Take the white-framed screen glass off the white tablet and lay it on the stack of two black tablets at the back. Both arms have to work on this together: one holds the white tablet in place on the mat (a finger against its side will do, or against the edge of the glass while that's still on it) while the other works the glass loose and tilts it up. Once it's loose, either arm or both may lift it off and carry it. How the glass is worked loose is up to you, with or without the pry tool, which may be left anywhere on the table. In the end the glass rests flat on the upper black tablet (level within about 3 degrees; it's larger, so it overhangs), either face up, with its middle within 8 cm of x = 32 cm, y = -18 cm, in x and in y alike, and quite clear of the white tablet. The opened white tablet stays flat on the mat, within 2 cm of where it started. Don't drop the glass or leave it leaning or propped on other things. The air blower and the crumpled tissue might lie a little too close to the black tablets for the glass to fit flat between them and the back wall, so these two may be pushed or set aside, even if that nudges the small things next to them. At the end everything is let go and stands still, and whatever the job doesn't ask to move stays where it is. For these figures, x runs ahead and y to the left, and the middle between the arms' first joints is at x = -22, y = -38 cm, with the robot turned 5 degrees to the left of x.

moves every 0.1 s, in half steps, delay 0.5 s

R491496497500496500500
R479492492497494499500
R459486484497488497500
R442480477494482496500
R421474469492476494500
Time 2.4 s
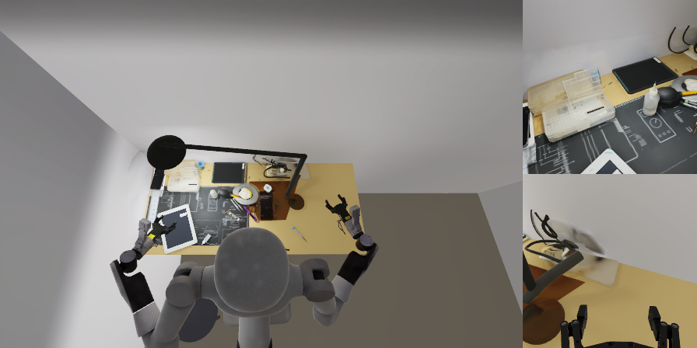C570 R600788319462525589592499539070e579771195 L385786290530559575592503461070e406748172

R404468463492472494500e526462464
R388462458491466492500e536454463
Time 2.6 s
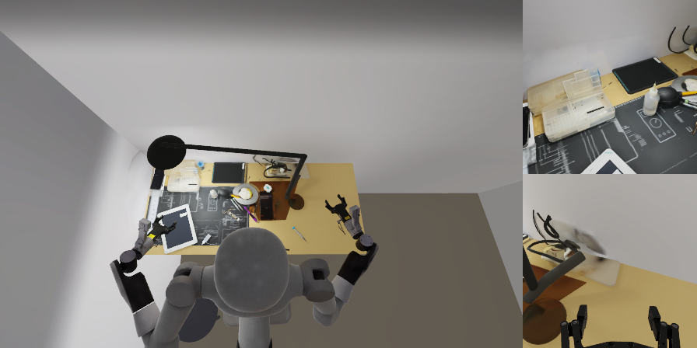C570 R599787318461526588591499541070e579771194 L385786290530559575592503461070e406748172

R379464450488462489500
R373464457488462489500
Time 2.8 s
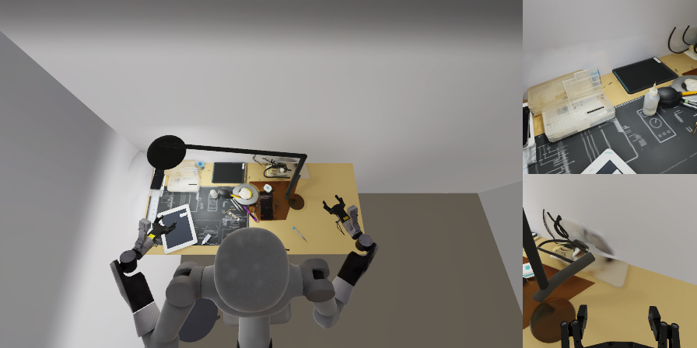C570 R594785316457527586589499545070e580770193 L385786290530559575592503461070e406748172

R373468465488464487500
R371476478489466485500e571466532
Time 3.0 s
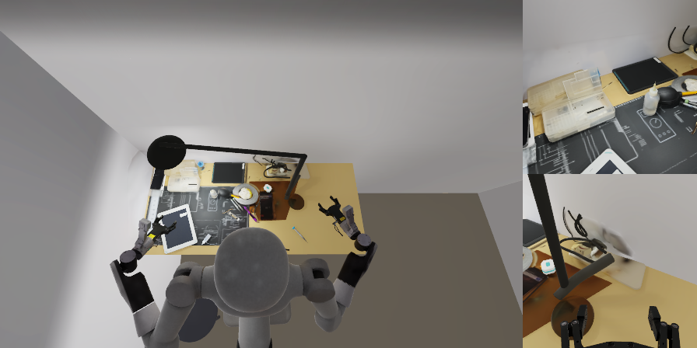C570 R586782313450530581585498553070e581767190 L385786290530559575592503461070e406748172

R369482490488466483500e583470562
R367494498484468478500
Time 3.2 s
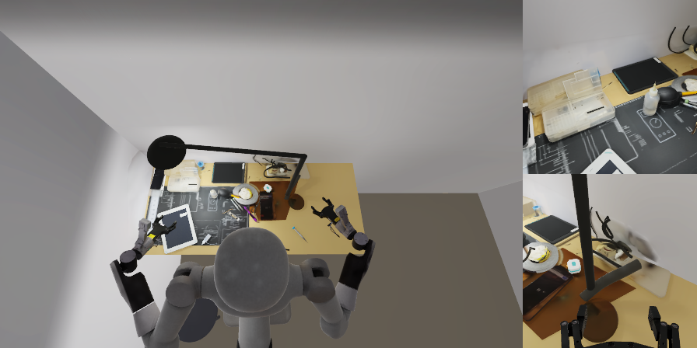C570 R574778309441535573578498563070e585763187 L385786290530559575592503461070e406748172

R368496515488470475500
R371506529491472473500
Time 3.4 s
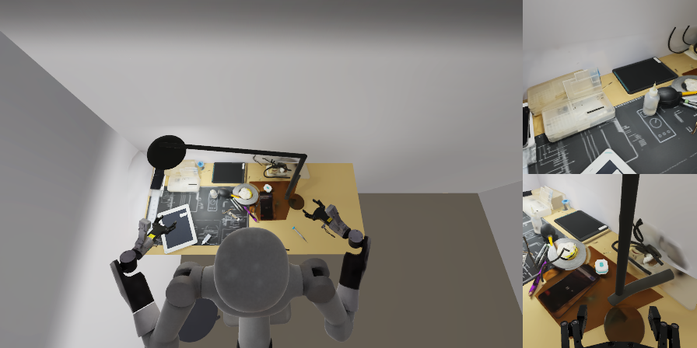C570 R561774305434540563569499573070e589760187 L385786290530559575592503461070e406748172

R378512539493476473500
R387520547493480473500
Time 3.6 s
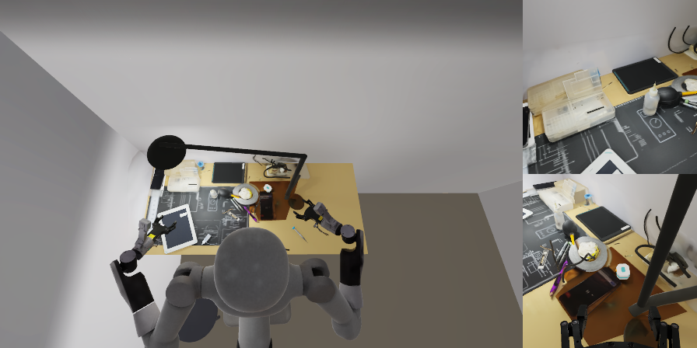C570 R548772303429547553560499580070e596757191 L385786290530559575592503461070e406748172

R389524552494484475500e443512690
R389530554495486478500
